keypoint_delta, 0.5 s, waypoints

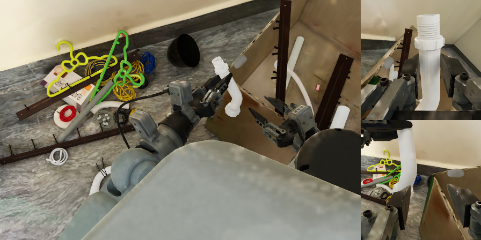R 181 828 363, -57 37 74, 79 -2 62, 46. L 99 784 413, 63 11 77, 63 -64 -43, 23. Camera 1202, 0 93 37, 100 0 0

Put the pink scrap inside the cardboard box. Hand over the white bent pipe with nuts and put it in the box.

R480485482490492493493487503 L500500500486515510515485490
